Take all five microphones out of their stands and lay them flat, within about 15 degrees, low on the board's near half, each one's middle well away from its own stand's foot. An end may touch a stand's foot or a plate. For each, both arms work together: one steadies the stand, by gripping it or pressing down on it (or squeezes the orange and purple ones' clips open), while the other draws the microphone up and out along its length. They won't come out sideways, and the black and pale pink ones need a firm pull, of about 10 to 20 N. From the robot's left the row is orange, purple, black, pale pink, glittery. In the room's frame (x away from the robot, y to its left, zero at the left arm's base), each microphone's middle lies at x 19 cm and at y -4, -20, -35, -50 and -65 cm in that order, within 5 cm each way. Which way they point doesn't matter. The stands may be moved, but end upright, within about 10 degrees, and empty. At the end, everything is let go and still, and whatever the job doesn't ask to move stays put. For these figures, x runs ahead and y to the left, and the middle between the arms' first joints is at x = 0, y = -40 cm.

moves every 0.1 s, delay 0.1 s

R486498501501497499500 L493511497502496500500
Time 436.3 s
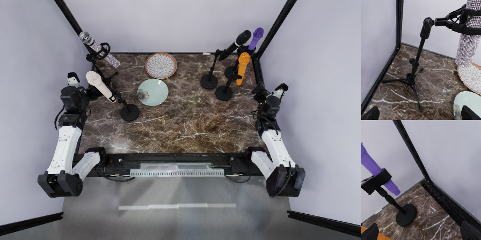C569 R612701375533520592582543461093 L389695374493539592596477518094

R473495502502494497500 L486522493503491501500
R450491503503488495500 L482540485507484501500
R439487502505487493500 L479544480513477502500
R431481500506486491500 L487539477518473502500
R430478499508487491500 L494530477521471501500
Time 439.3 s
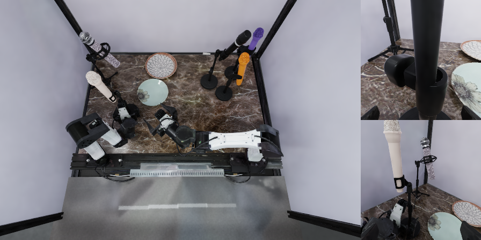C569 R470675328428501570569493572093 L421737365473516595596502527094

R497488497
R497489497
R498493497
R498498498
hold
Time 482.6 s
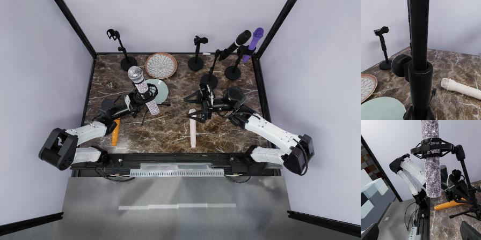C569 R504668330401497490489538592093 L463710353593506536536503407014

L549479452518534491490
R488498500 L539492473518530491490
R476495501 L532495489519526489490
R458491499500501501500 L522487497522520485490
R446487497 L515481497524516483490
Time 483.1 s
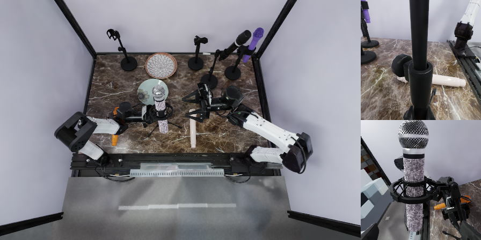C569 R499669330401499489489540591093 L479729342599515504505493400014

R445486494501503502500 L507479494520512484490
R450487496502503502500 L504480493516509487490
R461488499502504503500 L502487493510507491490
R468489499503504503500 L499501493503505496490
R476490499503504503500 L499499493502505497490
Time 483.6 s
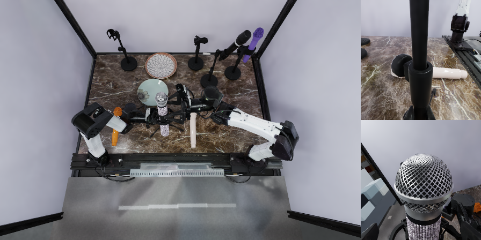C569 R481668328401500487488541590093 L480735342599513500500498400014

R480488498503504503500 L499497493501505497490
R487488498503503503500 L498497494500504498490
R492488499503503503500 L498497494499504498490
R496490499503502503500 L498497494499504498490
R497491499502502503500 L498496494499504498490
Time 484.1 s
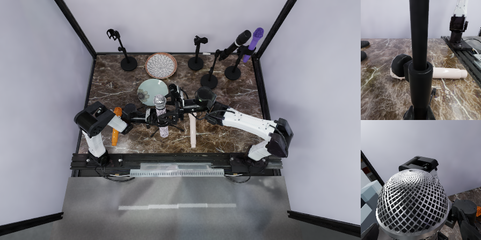C569 R476668328401499489490540591093 L480735342599511499499499400014

R497492498502501502500 L498496494499503499490
R497491498502501503500 L499497495499503499490
R497492498502501502500 L499496495499503499490
R498494498 L499497495
R499496499 L499497496
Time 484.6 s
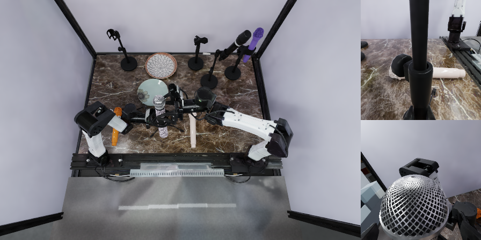C569 R475666327401498490490539591093 L480735341599511497497499400014

L500497498
L500497499
L500497500
L500498500
L500498500
L500498500
L500498500
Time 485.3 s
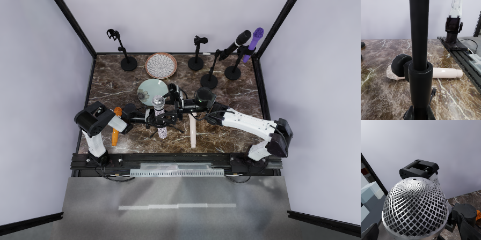C569 R475666327400498490490539592093 L480735340599510495496499400014

hold
hold
hold
R501500500498500500460 L499503500499499501490
R501501501496500500460 L498508499498499503490
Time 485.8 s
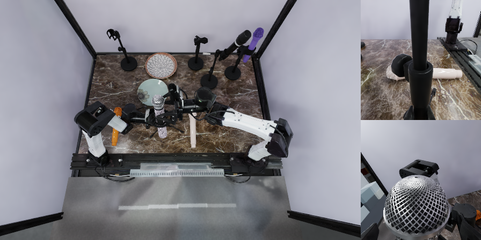C569 R475666327400498490490539592081 L480735340599510495496498400014

R500501501496500500460 L497512499498499504490
R500501501497500500460 L497516498497498505490
R501501501497500500460 L496520498496498507490
R501503502497500500463 L496525498495498508490
R501502502497500500463 L495529498494498509490
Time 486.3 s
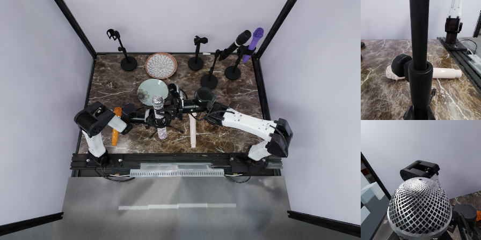C569 R475665327401497490490539592038 L479735340599510495496498400014

R501502502497500500463 L494533497493497511490
R504485510495502504490 L494533497493498510490
R507467517494504509490 L494532497493497510490
R508444526496505511490 L495532498493497510490
R510420534499506513490 L495532498493497510490
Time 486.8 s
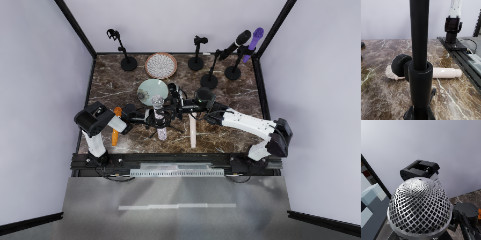C569 R475665328401497490490545589038 L479735340599510495496498400014

R510405540502506512490 L495533498493498510490
R513397541505506512490 L495534497494498511490
R511416536504503506490 L496532498493498511490
R503444530 L496530498493498510490
R495473526495497492490 L496529499492498510490
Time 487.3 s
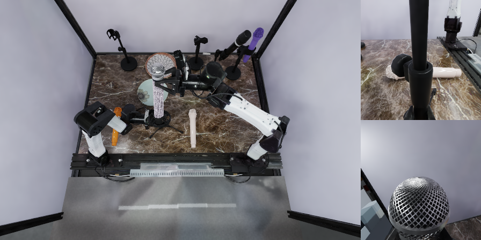C569 R477629343402482496489538592038 L479735339599510495495500400014

R491492522491496488490 L496529499492498509490
R493503515491495487490 L496529499492498509490
R496505509491495488490 L496529499492498509490
R500506504493496491490 L496529499492497509490
R503504500496497494490 L496529499492497510490
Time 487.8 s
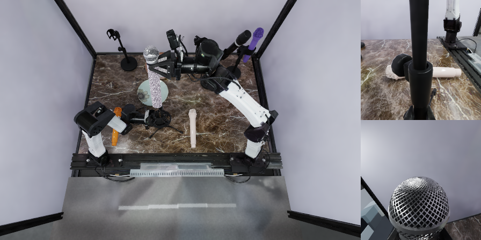C569 R473626350401491493490545589038 L479735339599510495495500400014

R505503498497498497490 L496529499492497510490
R506500498 L496529498492498509490
R506497499 L496529498492498509490
R506497499 L496529498492498509490
R506497499 L496529498492498509490
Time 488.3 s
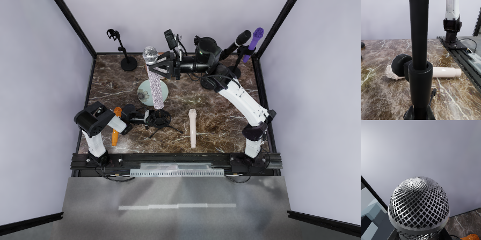C569 R473627350401494492490547587038 L479735339599510495495500400014

R505497499 L496529499492498509490
R504497498 L496529499492498509490
R503497497 L496529498492498509490
R503496497 L496529499492498509490
R502496497 L496529499492498510490
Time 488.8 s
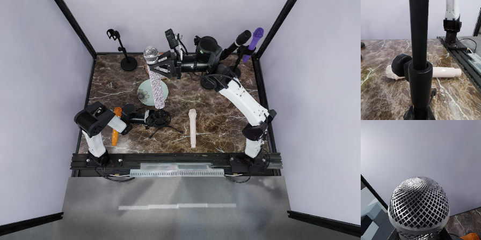C569 R473627350401494492490548587038 L479735339599510495495500400014

R502497497 L496529499492498510490
R502497498 L496529499492498510490
R502497498 L496529499492498510490
R501498499 L496529499492498510490
L496529499492497510490
R498502501 L496529499492497510490
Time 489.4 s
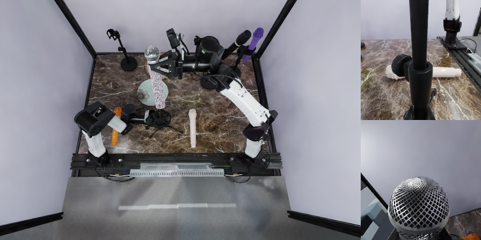C569 R474626349401494491489547588038 L479735339599510495495500400014

R498503501 L496529499492498510490
R498502501 L496529498492498509490
R498502501 L496529498492498509490
L496529498492498510490
L496529498492498509490
L496529499492498509490
L496529498492498510490
R511505507498503496490 L499511501496499504490
R524510513496506492490 L503494503499500498490
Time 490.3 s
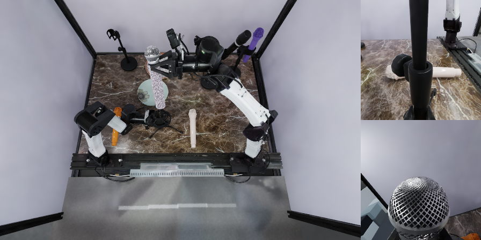C569 R474626350401494492490548587038 L479735339599510495495500400014

R541523517492511485490 L503495503
R556532519490515480490 L503496503
R561545514489517476490 L504469505505500495490
R559556509488518474490 L505442506511500490490
R554571505487518472490 L502418509513499489490
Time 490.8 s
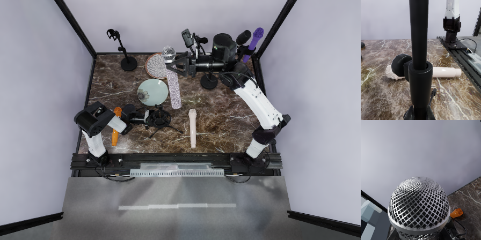C569 R495638356402518510518559579038 L479733339599512495495497400014

R549583505485518470490 L500396512516497487490
R548588505484518469490 L488392528518490486490
R548589504485518469490 L477397543518482487490
R549588502485518470490 L461418563516474489490
R550586499486517470490 L451436573513469492490
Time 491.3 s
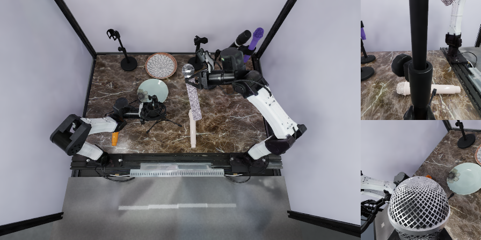C569 R511665357417550523553560560038 L473712346600507507507502400014

R551583498486517471490 L447445578514468492490
R551582497486517471490 L446446578516468493490
R551584496486517471490 L445440577520470492490
R551584495485517471490 L444437577523470493490
R551584494485517471490 L442437577524470493490
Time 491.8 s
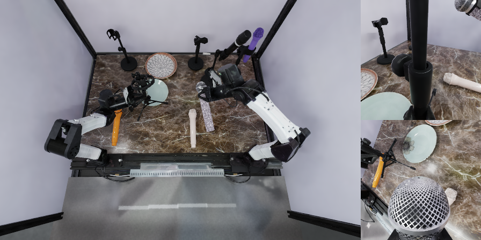C569 R528695355444579526581545538038 L451712371589511544545497411014

R552582494485518471490 L440439577524470494490
R552582493485518472490 L438440576525470495490
R552582492485518472490 L437436576527469496490
R550583492485517473490 L439441571529471497490
R547585492485516474490 L441446565530472498490
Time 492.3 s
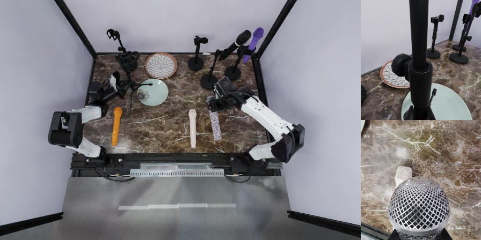C569 R546724351477595519597520515038 L428716396567515573574495433014

R538579494488513478490 L452460551531477498490
R532571494491511482490 L461470540531481499490
R522556496495507488490 L474467529532488500490
R516546497497505492490 L483461521533492500490
R511536498498503495490 L488461515528495501490
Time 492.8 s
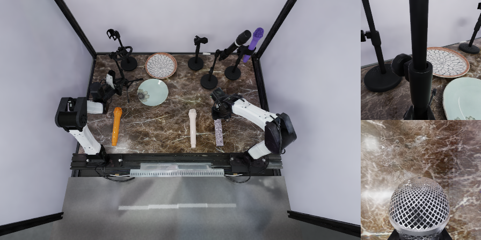C569 R555748349497599512600503503038 L416734407551518584586494449014

R509531498497502495490 L490466513523496501490
R509523496496502495490 L491484508513496501490
R510517495496502495490 L491504506505496500490
R511513492495502495490 L491502505504496500490
R512511491495501495490 L491500506502496500490
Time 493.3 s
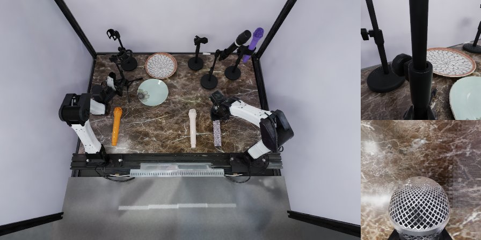C569 R554753351496599514600504502038 L416735408551511585586499449014

R513511490494501494490 L492499505501496500490
R513511489494501494490 L492499505500497499490
R512510489494501494490 L492499505500497499490
R510508490495500495490 L492499505500497499490
R507505492496500497490 L492499505500497500490
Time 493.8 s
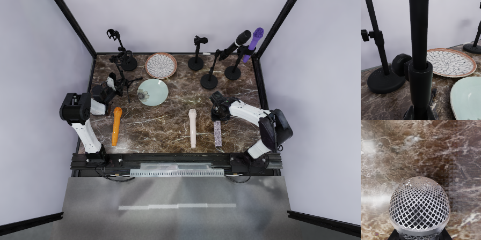C569 R556755350499599511600500501038 L416735408551511585586499449014

R504502496 L493499505500497499490
R501500498 L493499504
L494499504
L495499504
L497499503
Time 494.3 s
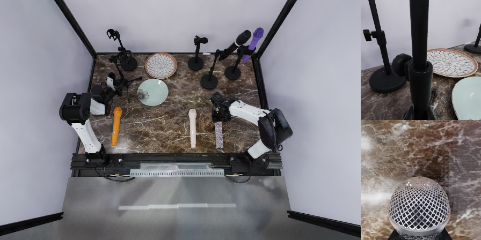C569 R558755349501600509600499500038 L414735408550511586587499450014

L498499503
L499499502
hold
hold
hold
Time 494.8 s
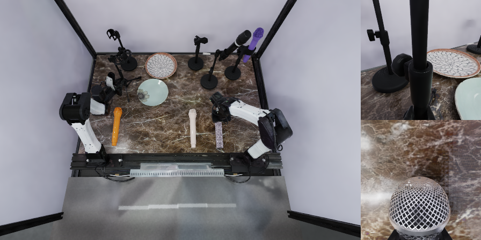C569 R558755349501600509600499500038 L414735409549511587587499451014

hold
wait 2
R499499500500500500540 L500498498501500500540
R500499498499500500540 L500497497501500500540
R500489497499500500540 L495495489502501501540
R501479496499500500521 L495491480504502503540
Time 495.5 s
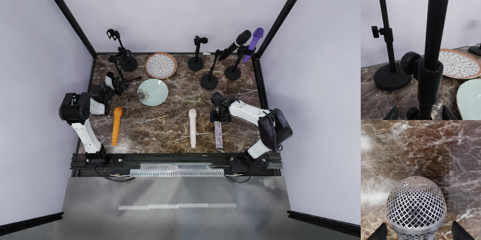C569 R558755348502600509600498500077 L412735409546512588589494454054

R499459498501500500516 L495480465506503505538
R496440502503500502510 L497464454509504505524
R495437514510498504500 L514440453516506507500
R496444520514496504500 L529429456520508508500
R499466530519493504500 L552434464520510508500
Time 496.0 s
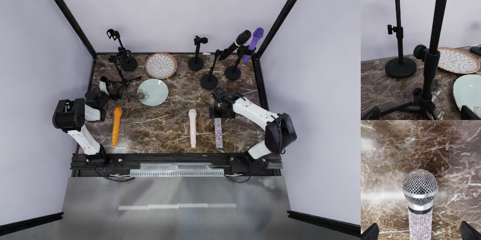C569 R556739351498599514600502501093 L407726397542509590591495458092

R500480543524491505500 L568443471519510508500
R497488557531489507500 L579452481517510508500
R497493566535489508500 L578458488516507508500
R494496569538488508500 L575457495516505509500
R490494574540487509500 L573449500519503509500
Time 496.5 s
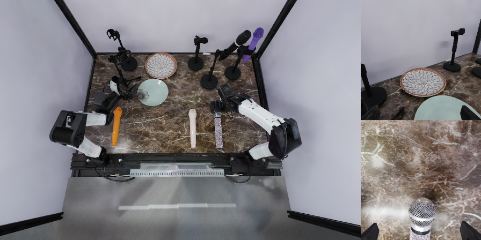C569 R557739364489592537599507512093 L437711391555499583583503445092

R488492576542487510500 L573448500520502508500
R486490576542488510500 L574451499519502508500
R484490574542487510500 L575459500517501508500
R482487572542487510500 L575464500515501509500
R482482571543487511500 L576466499515501509500
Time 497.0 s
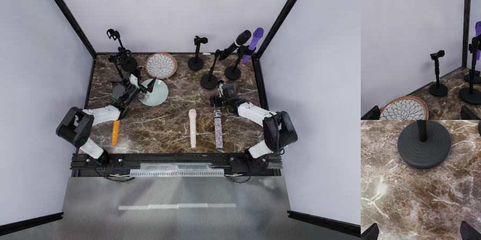C569 R556746386477572565596508526093 L466693393560487579580512442092

R482478570544487511500 L577465497515501509500
R483471568545488511500 L572467496515501509500
R483464565546488511500 L568470495515501509500
R481458561543490511500 L556476494513500509500
R479450561541491510500 L549480493513500509500
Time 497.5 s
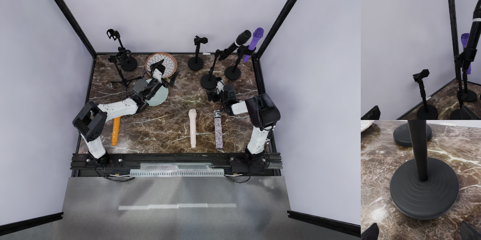C569 R553754406464546581592505538093 L494682394563480575578520440092

R479446552535493509500 L530487492511500508500
R480449542529495507500 L518491491509500507500
R484454527523495506500 L509493490508500506500
R489462517517497504500 L507492490508501505500
R493472508512497503500 L508490489509501505500
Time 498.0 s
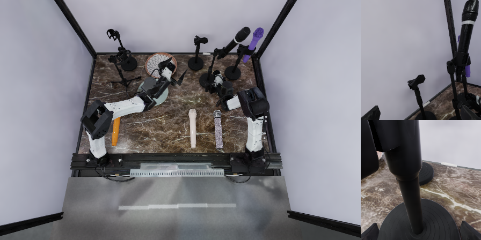C569 R548747420459524588591502541093 L500682395562481576578523442092

R494476506510497502500 L508490489509502505500
R495477506510497502500 L507490490508502504500
R495477506510497502500 L505490492507501503500
R495479505509498502500 L503490494506501502500
R496485504507499501500 L501491496505501500500
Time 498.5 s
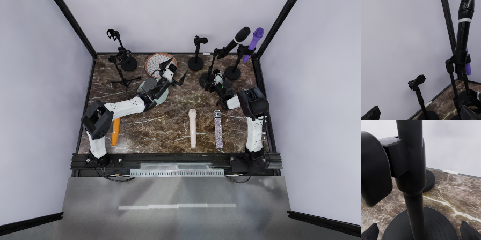C569 R547743421457518588590501543093 L501681394563481575577530443092

R498492502504499501500 L500492498503501499500
R500497501 L499493498
L500496499
R500502499 L500498499
R500502499
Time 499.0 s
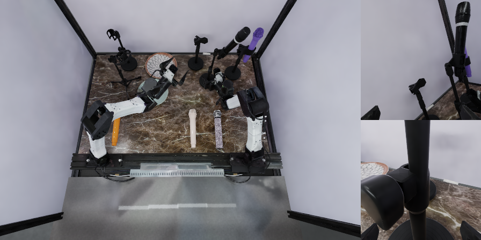C569 R546740421456514589590500544093 L501680393564478574576532444092

R500503500
R501502500
R501502500
R501502500
R500502500
R500502500
R500502500
R501502500
R500502499
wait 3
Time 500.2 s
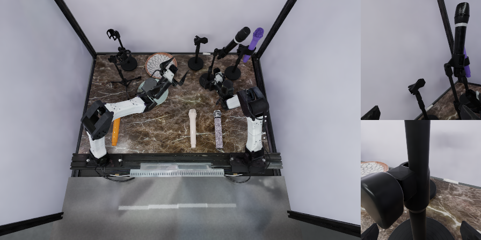C569 R546741421456515589590500544093 L501680393564478574576532443092

hold
hold
R497500505500500500460
R494500510500500500460
R495500509500500500460
R497501507500501500460
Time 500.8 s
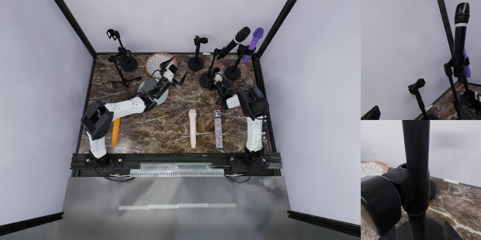C569 R545741423456514589590500544049 L502680393564478574576531443092

R498463505508501502460
R498423507518501505468
R493401506520503507485
R489381506522505509485
R475379506523512511485
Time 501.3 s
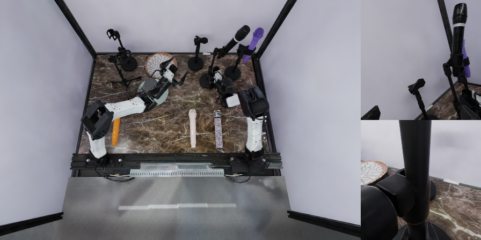C569 R545740423457519588590500543016 L502680393564478574576531443092

R461378506525517514490
R449388506524525516490
R445402504520530518490
R450419502517535518490
R458437503514539518490
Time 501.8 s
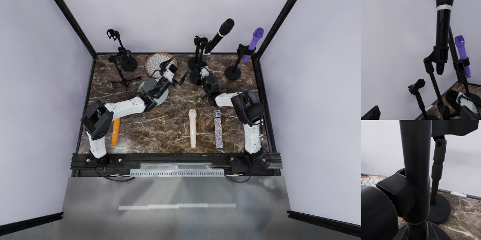C569 R519724422477512596597499524016 L501679393564478574576531443092

R484452504512533516490
R506460505510525514490
R521458505510518513490
R525447509513514514490
R520440509515511515490
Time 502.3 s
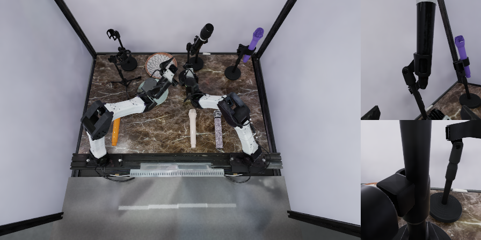C569 R513728421494515599600497506016 L501679393564478574576531443092

R512439507516508515490
R507440505516506515490
R502442504515503514490
R500449502514501513490
R500459500511500510490
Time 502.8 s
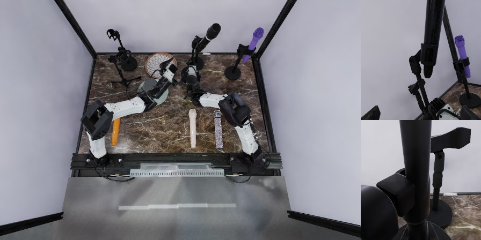C569 R516721423501508600600504499016 L501679393564478574576531443092

R500468499508499507490
R499478499506499504490
R498490499503499502490
R498501500
R497508500498498498490
